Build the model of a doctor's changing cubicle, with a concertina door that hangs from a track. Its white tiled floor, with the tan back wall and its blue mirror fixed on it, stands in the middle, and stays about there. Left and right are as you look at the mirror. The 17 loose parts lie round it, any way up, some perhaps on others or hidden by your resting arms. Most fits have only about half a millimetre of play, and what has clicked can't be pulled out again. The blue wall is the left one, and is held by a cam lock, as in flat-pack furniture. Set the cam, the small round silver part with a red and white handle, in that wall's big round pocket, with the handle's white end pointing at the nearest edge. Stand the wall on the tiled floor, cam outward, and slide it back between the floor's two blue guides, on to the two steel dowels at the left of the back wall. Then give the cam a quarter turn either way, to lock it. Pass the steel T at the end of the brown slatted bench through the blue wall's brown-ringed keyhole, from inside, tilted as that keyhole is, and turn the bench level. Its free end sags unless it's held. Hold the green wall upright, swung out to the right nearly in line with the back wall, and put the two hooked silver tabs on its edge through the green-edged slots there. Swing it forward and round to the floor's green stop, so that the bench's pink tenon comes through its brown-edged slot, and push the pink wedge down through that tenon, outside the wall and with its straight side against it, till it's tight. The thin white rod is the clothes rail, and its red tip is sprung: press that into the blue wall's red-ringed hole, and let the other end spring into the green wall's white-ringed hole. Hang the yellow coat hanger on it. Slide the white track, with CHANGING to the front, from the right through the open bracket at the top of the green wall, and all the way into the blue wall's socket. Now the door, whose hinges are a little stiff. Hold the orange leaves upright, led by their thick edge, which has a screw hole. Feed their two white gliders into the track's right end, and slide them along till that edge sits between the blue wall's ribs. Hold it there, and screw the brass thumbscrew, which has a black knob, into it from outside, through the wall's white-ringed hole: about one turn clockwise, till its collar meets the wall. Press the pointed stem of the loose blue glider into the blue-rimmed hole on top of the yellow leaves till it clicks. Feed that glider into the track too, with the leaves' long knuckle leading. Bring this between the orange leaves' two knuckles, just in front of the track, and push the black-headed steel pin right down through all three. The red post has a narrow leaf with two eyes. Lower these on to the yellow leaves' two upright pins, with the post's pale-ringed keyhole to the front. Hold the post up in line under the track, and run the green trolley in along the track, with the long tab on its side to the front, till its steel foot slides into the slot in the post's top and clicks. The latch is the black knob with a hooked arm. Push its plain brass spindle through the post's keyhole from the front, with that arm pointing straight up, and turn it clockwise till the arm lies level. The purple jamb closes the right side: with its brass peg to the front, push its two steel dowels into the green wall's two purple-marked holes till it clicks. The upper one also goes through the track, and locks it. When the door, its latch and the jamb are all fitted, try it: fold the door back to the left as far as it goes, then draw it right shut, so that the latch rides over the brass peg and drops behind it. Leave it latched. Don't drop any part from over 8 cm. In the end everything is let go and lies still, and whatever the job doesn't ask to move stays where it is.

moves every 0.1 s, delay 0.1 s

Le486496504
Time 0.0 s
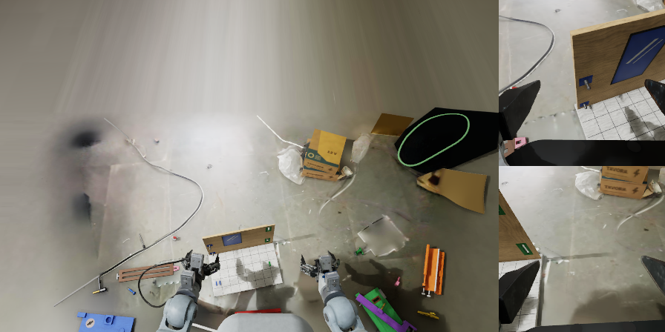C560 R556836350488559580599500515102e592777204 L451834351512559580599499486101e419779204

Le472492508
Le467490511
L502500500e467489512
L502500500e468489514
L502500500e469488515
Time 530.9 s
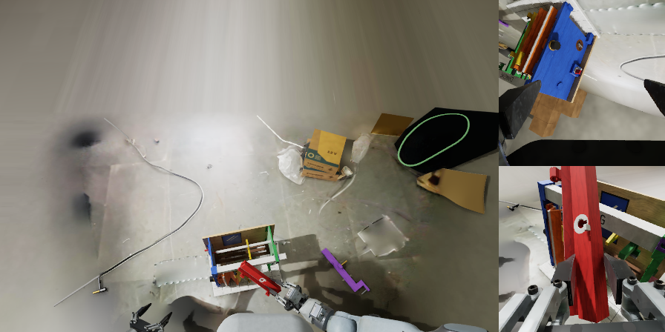C560 R509831320424536555555491583030e633746259 L415840301548551571413537533091e377725198

R500497501 L539492510493497495460
R500497501 L530493507496498496473
R499497501 L529494507495498496485
R499498501 L532495509493497496493
L541490511493497495500
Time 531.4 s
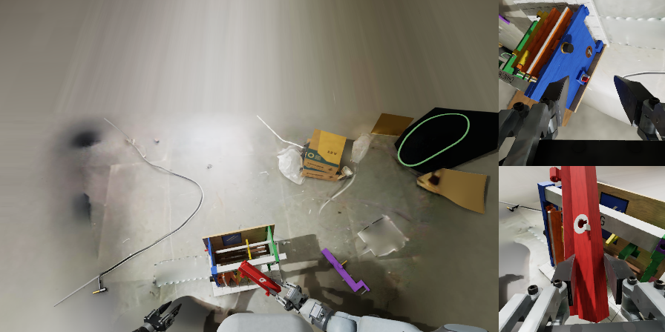C560 R509831320424536555555491583030e633745259 L430838304547557567414545522045e376725200

L530492508495498496500
L530491507495499497500
L532493508493497497500
L541488510493497495500
L529490508495499496500
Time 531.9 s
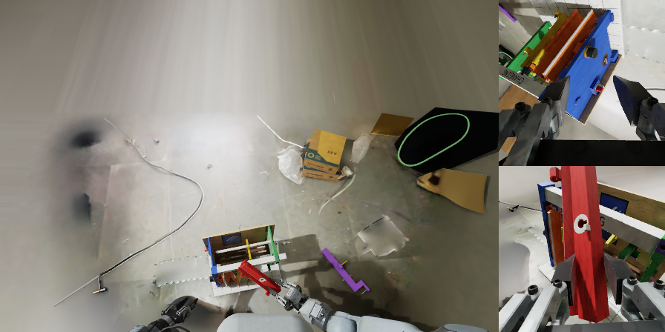C560 R509831320424535555555490583030e633745259 L446836307547563562415552511045e376728202

L528490507495499496500
L531491507492497497500
L540486509492497496500
L530487508496499496500
L529488507495499496500
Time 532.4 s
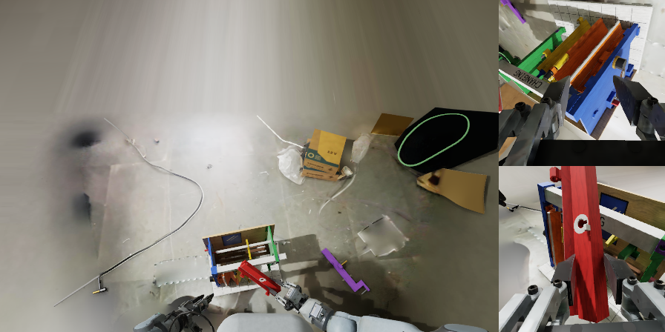C560 R509831320424535555555490583030e633745259 L460831310548567556418557501045e377737205

L531491506492498496500
L540484509493498495500
L528487507495499497500
L529487507495499496500e506524513
L532488507493498496500e511531516
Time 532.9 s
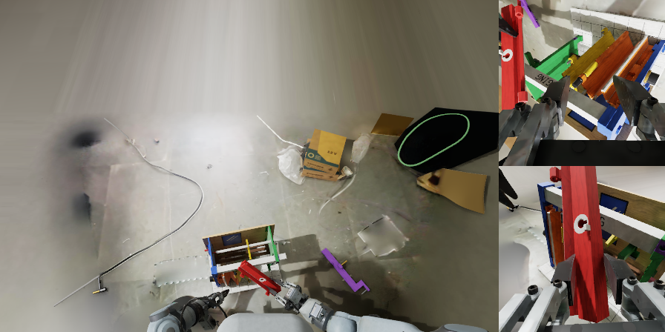C560 R509831320424535555555490583030e633745259 L473828312549573548421560489045e382749208

L539484508492498495500
L527487507496499496500
L526486507497499497500
L528488503493498498500
L532483505494499497500
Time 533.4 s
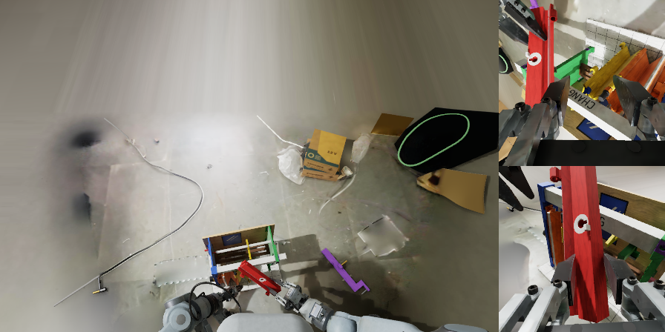C560 R509831320424535555555490583030e633745259 L487823313550576540425562477045e389764215

L526483504496499498500
L520485502497499498500
L517487501498499498500
L512490501498499500500
L511491499
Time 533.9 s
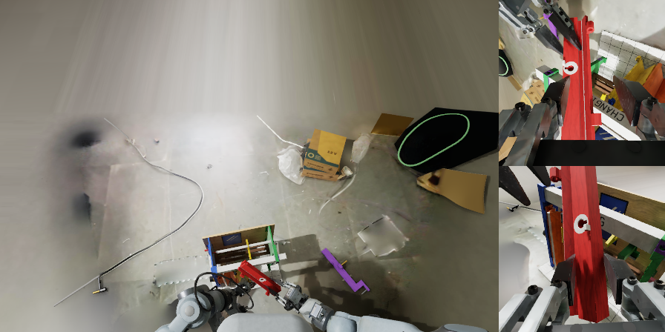C560 R509831320424535555555490583030e633745259 L496818314551578536426561471045e398775222

L509491500499499499500e504506509
L508493499
L507494500499500499500
L508494500498500499500
L506494501
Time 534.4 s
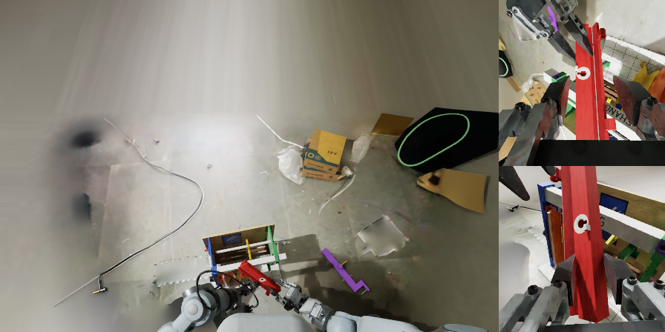C560 R509831320424535555555490583030e633745259 L500815313551579534427561469045e400778225

L505495501
L503498499
L501499499
hold
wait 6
L507508506500497501482
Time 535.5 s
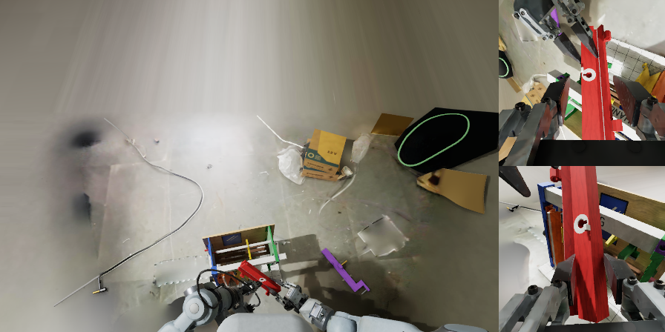C560 R509831320424535555555490583030e633745259 L501814313551579534427561469045e403780226

L512516511500495501482
L512514506498498500487
L509513505499499500500
L508512508500498500500e505505508
L509513505e505504509
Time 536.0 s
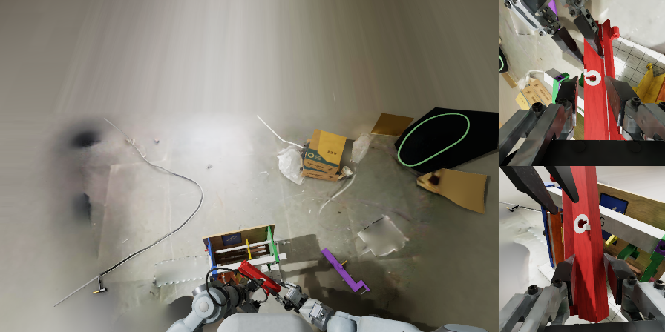C560 R509831320424535555555490583030e633745259 L506820317549579537429561465027e408783228

L506511505
L506510504
L505509504
L504508503
L503506502
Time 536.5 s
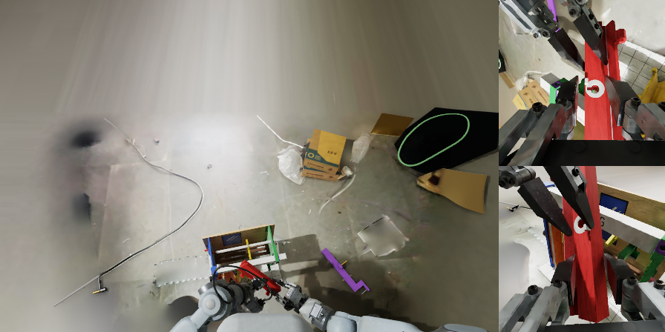C560 R509831320424535555555490583030e633745259 L508824319549579537429561464027e410785230

L503505502
L504506503
L503506503
R498498499 L502504502500499501472
R497497498 L500503501500499501472
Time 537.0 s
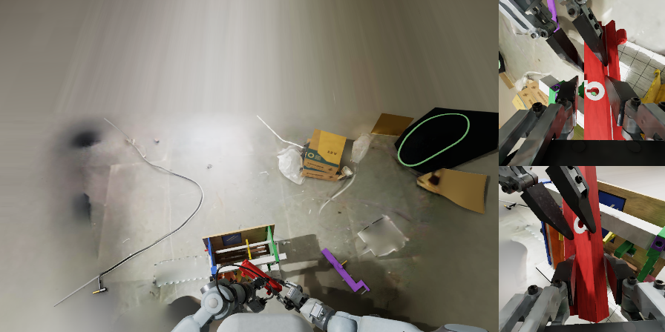C560 R510831321425536556556490582030e633745259 L509826320548579537429560464021e410785230

R497497497 L501501500500500500479e497499505
R496497497 L501501500500500500480e496499505
R498498499 L498503501500500501489
L496504501
L496504501
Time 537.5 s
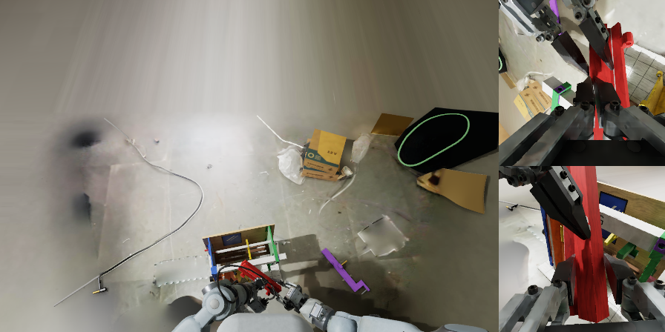C560 R510831320425536555556490582030e633745259 L511825320549578538430561465003e410785231

L496505501
L496505501
L496504501
L496504501
L496505501
L496505501
L496505501
L496505501
L496505501
L496505501
L496505501
L496505501
L496505501
L496505501
L497499499
L497493497500499500497
L495494497500499500526
R503504501 L493497497500500501526
R505505502 L495499499500500501521
R504505502 L495499499500500501507
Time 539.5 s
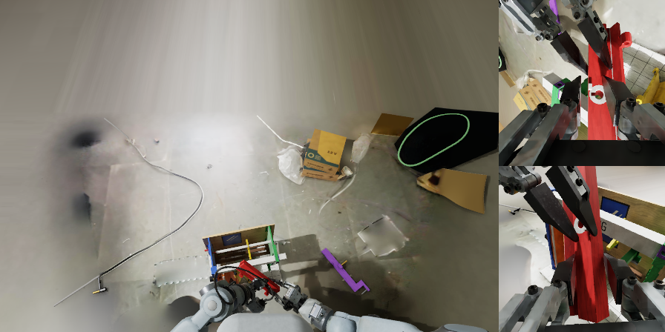C560 R508829320424534555555491583030e633746259 L508823319548579538429561464027e409784230

R504505502 L494499497
R505505501 L496500498
R505505502 Le495498503
R505505502 Le496499504
R505505502
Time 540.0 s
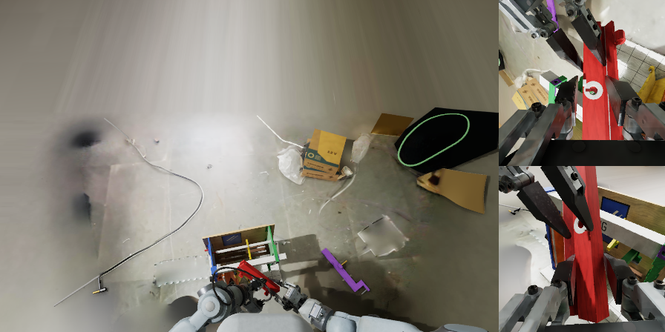C560 R508829320424534555555491583030e633746259 L507823318548579538429560464028e407783230

R505505502
R504505502
R504505501
R503503501
R502503501
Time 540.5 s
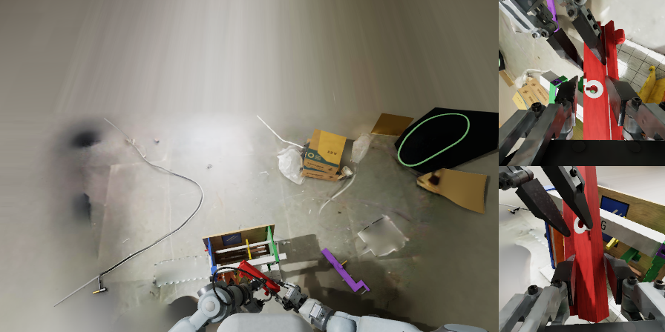C560 R509830320424535555555490583030e633745259 L507823318548579538429560464028e406783231

R502503501
R502502501
R502502501
R502502501
R502502501
R502502501
R502502500
R502501500
R501501500
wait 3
L501503501500502499500
L502505502500503499500
L499505503
L501504503
L502505503
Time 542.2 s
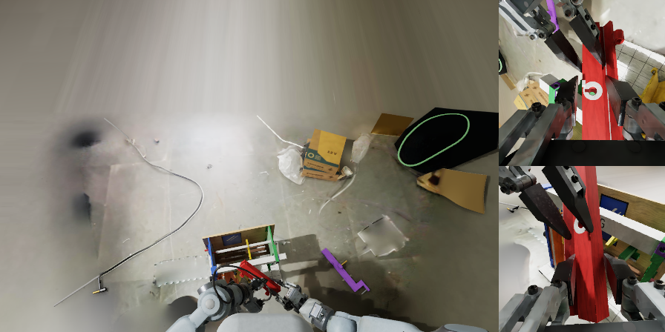C560 R509830320424535555555490583030e633745259 L507824319549579537429561466028e406783232

L503506503
L504505502
L503503501
hold
hold
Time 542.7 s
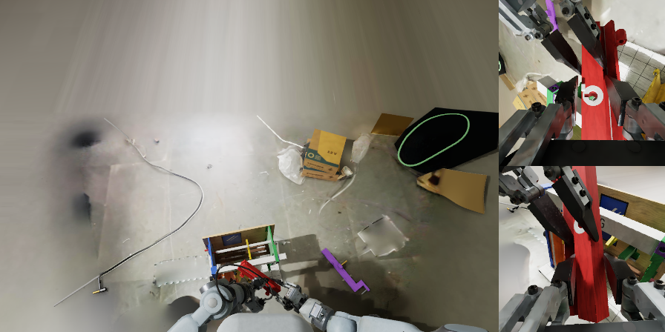C560 R509830320424535555555490583030e633745259 L509826320549579537428561466028e407784232

hold
L500500500500500500471
L500500500500500500471
L500499500500500500479
L500499500500500500479
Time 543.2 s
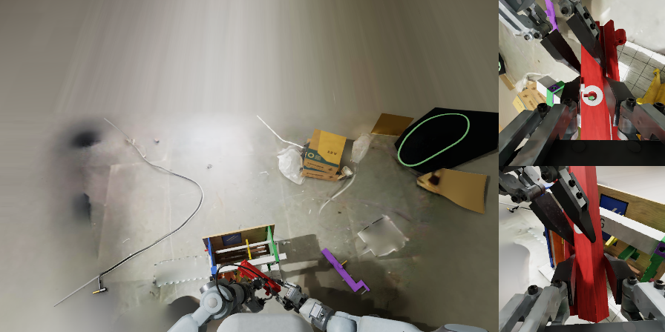C560 R509830320424535555555490583030e633745259 L509826320549579537428561466022e407784232

L500500500500500500479
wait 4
R500500500500500500517
R500500500500500500517
R500500500500500500515
R500500500500500500505
hold
hold
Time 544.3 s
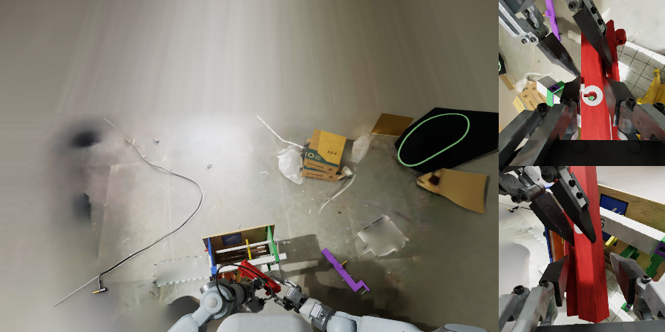C560 R509830320424535555555490583045e634744258 L509826320549579537428561466022e407784232

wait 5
R510496493
R521491486
R526489482
R524488481
R514492491494504499475
R505496500488508498475
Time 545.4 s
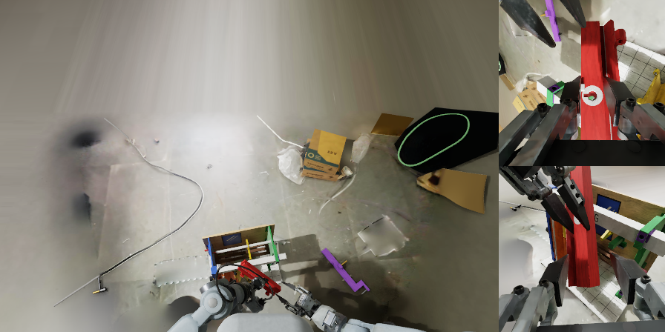C560 R520827314426538556558492581039e638736254 L509826320549579537428561466022e407784232

R496494505486509498482
R496493509486509498495
R496492510486510498500
R497492511486510498500
R497492510486509498500 L494507495501501503490
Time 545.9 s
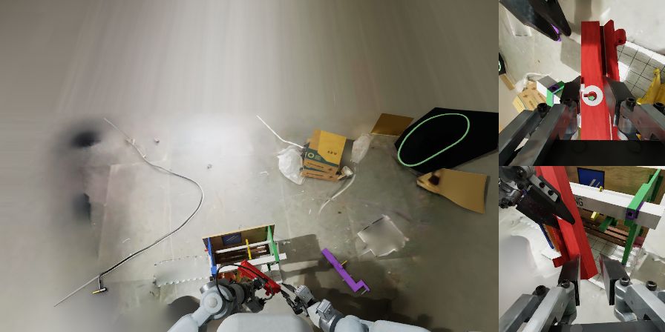C560 R520827316439558554572511569021e639733254 L509826320549579537428561466022e407784232

R497492511486509498500 L489515490502501506490
R496493512486509498500 L494527489503502510490
R495493513487509498500 L501534492504502512490
R495495514487509498500 L506538496504503514490
R494496513486509498500 L507538500504503515490
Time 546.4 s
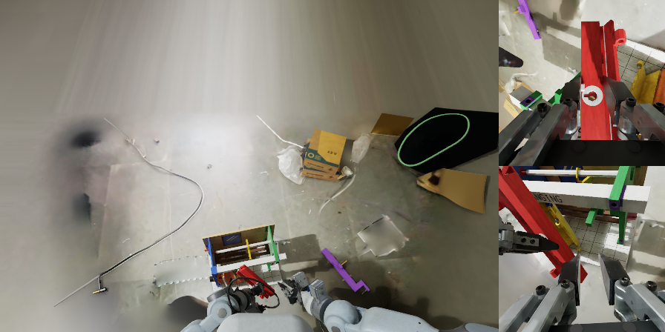C560 R521828320451575545583525549021e637736258 L505839318535584542417548472022e409785231

R496496511493505499500 L507524500503501509490
R495496512493504499500 L506524501503501509490
R497501510488507498500 L505531505504502513490
R497497514493505499500 L507526501502502509490
R499497509e497502506 L503512499500501503490e498501514
